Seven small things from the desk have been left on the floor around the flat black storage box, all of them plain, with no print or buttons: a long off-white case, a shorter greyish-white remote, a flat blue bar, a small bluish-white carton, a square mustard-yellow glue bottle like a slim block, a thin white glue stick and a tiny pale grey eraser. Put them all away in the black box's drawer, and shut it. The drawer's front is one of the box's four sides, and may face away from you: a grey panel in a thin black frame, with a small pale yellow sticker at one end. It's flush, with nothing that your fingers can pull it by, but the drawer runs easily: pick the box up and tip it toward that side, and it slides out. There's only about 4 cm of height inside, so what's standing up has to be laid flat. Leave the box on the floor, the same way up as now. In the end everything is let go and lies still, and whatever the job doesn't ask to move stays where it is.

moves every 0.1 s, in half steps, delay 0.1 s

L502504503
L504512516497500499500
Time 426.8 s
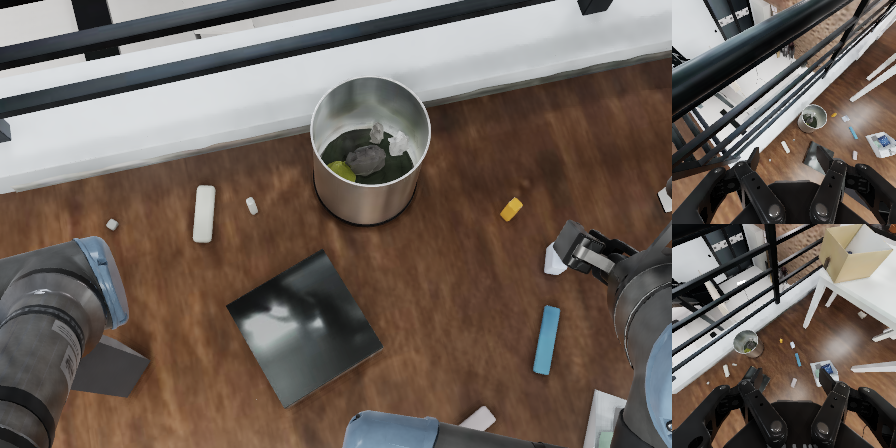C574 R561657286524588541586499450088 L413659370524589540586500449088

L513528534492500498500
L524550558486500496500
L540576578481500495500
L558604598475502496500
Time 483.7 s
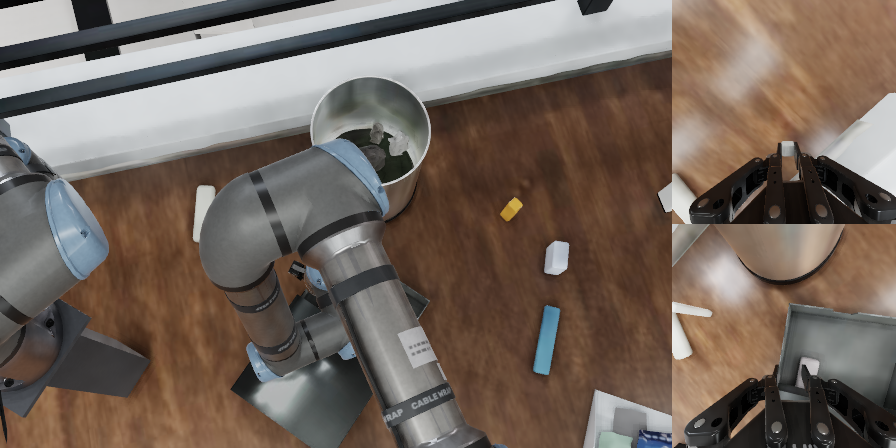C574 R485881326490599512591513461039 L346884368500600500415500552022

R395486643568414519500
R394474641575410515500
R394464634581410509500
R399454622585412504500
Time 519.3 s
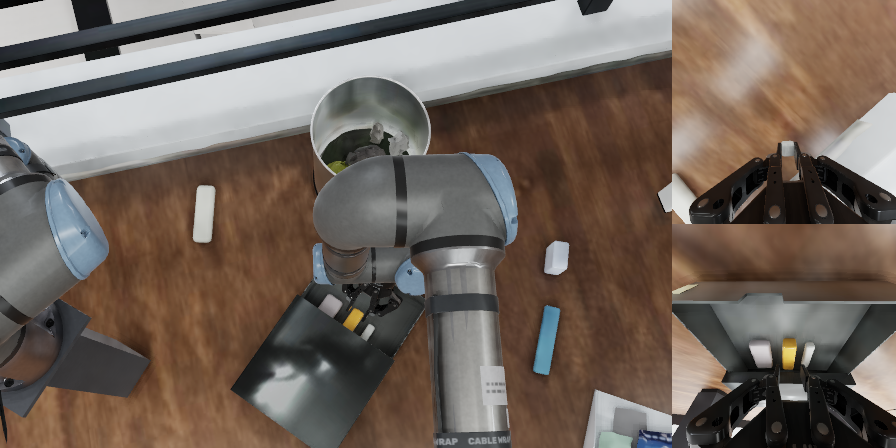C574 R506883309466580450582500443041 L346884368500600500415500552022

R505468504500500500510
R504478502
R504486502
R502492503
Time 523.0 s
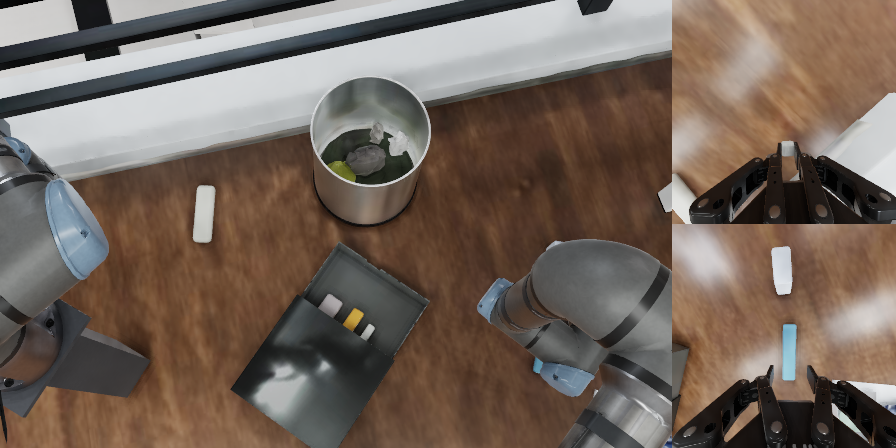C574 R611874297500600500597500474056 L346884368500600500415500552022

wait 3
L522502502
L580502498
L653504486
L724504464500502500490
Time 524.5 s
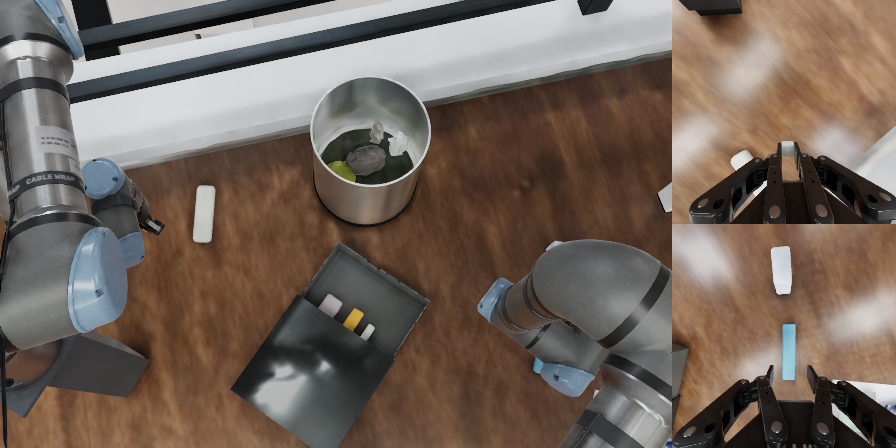C574 R611874297500600500597500474056 L390884358500600500416500553022

L509500492
L504500495
L502500496
hold
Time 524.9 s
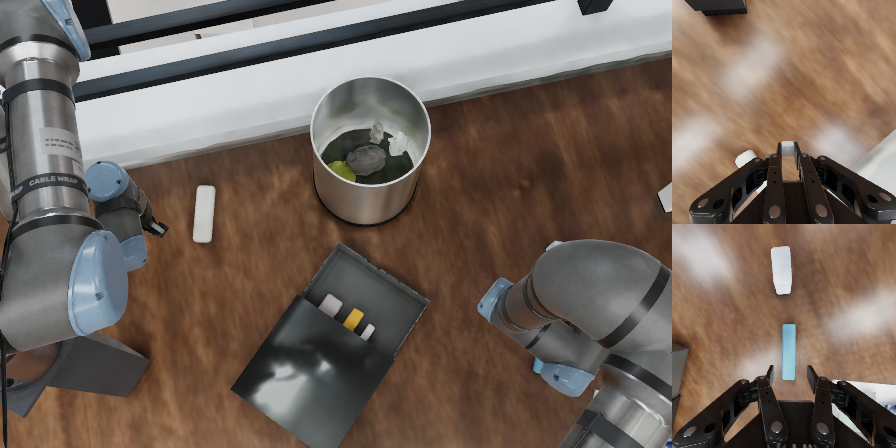C574 R611874297500600500597500474056 L392884356500600500416500554022

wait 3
L503502505
L516504512
L535508521
L562512536
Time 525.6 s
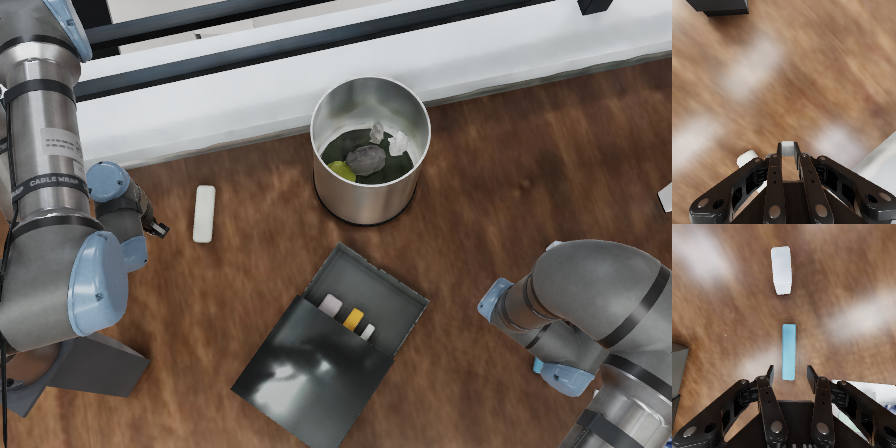C574 R611874297500600500597500474056 L393884356501600500416501554022

L592514549
L627516557
L664514561
L698512557501502502490
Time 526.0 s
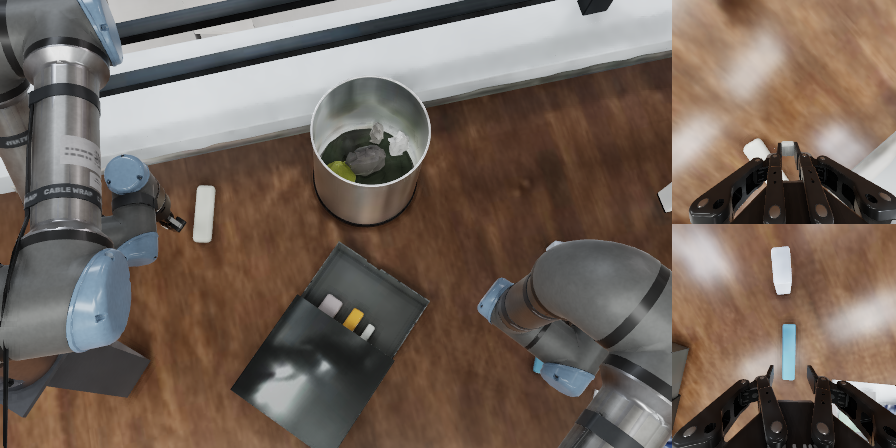C574 R611874297500600500597500474056 L403886361500600500416500554022

L735506548
L766500530
L712496517
L733488496
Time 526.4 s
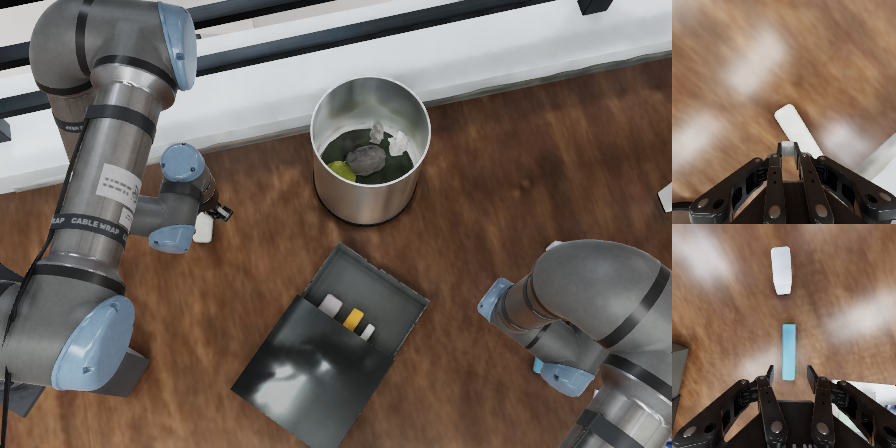C574 R611874297500600500597500474056 L428887367500600500416500554022

L753480471500502500490
L703482472
L730474447
L748468418
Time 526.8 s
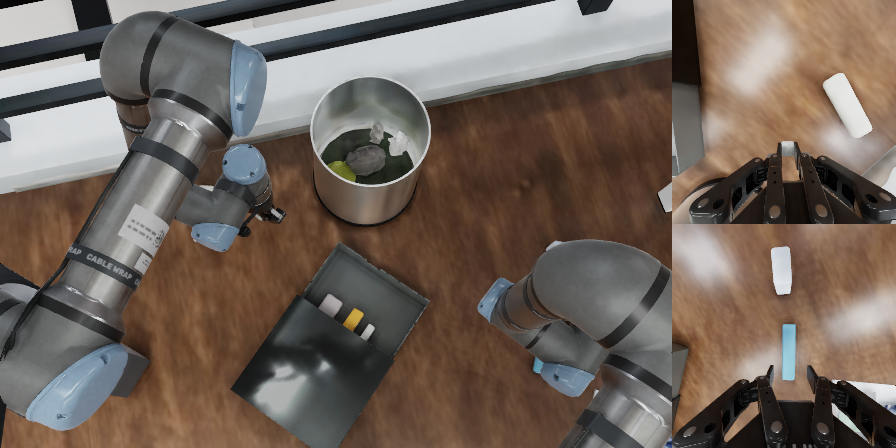C574 R611874297500600500597500474056 L456886365500600500416500555022

L701472429
L719464403500502500490
L722458380
L675464400
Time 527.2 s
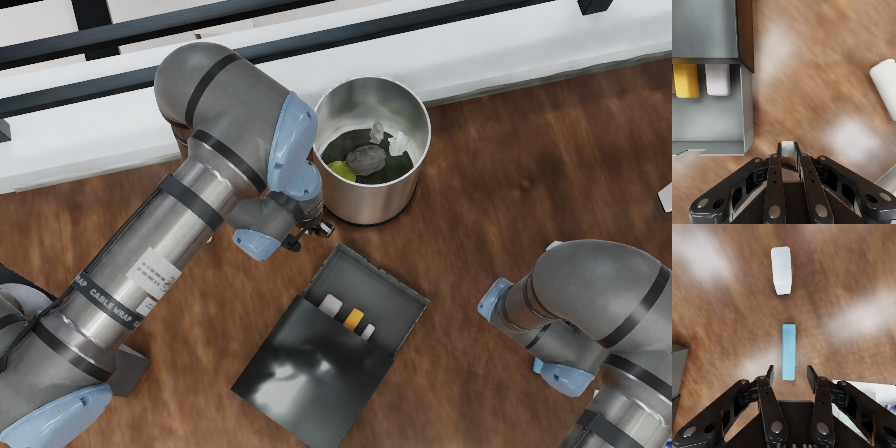C574 R611874297500600500597500474056 L484882354499600499417500555022

L679458382
L670456371502502499490
L662456364
L643458370
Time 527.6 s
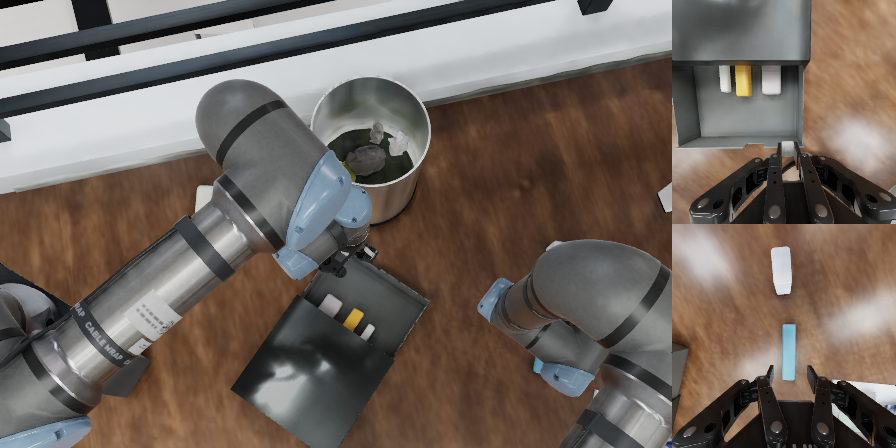C574 R611874297500600500597500474056 L506878339499600500417500556022

L609466396
L572476432
L544484461
L524490482
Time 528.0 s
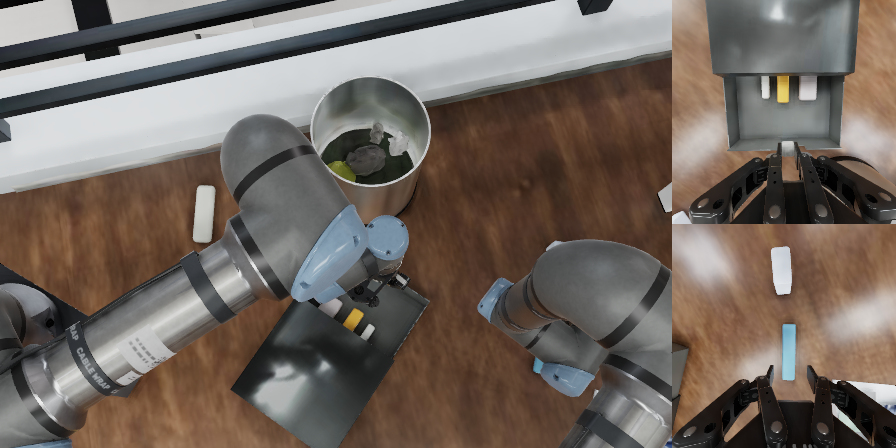C574 R611874297500600500597500474056 L517875328500600500417500556022

L515492494
L511494499
L508494502
L506496503
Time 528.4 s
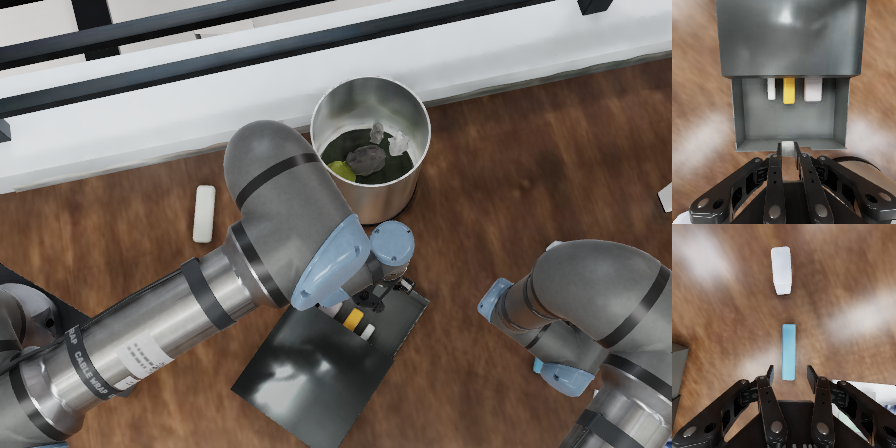C574 R611874297500600500597500474056 L519874326500600500417500556022

L504496502
hold
hold
hold
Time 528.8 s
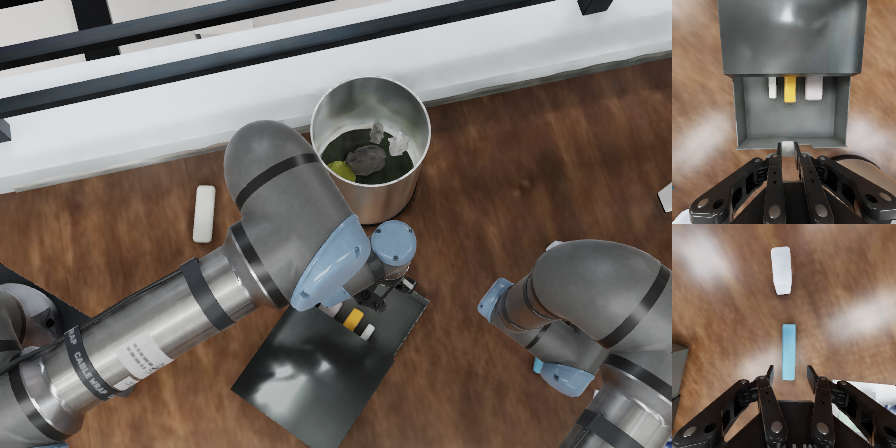C574 R611874297500600500597500474056 L519874326500600500417500556022

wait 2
R500510500 L497512499
R500520500 L497520499
R500530500 L497530499
R499536498 L497538499
R499540498 L498540501
